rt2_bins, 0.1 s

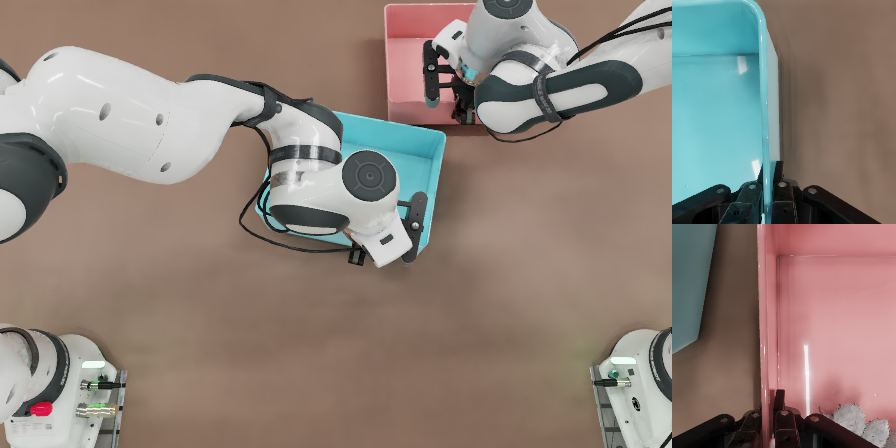R 513 -219 53, 8 0 -100, 100 0 8, 3. L 236 -14 57, 8 -1 -100, -97 24 -8, 3. Camera -91 27 1040, 34 1 -94, -1 -100 -1

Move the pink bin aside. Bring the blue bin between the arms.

0 128 128 128 128 128 128 255 128 128 128 128 128 128 255
